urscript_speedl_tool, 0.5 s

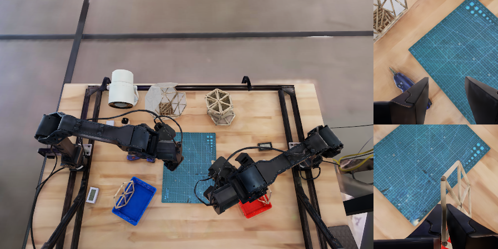R 113 857 206, -27 89 37, 70 -8 71, 4. L -82 874 320, 24 89 39, 75 8 -66, 33. Camera 1054, 0 91 42, 100 0 0

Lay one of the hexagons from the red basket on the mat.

speedl(in_tool([0.057, -0.008, 0.050, -0.09, 0.03, -0.32]), a=5) # right
rq_move(255) # right
speedl(in_tool([-0.101, -0.004, -0.041, 0.09, -0.08, -0.07]), a=5) # left
rq_move(143) # left
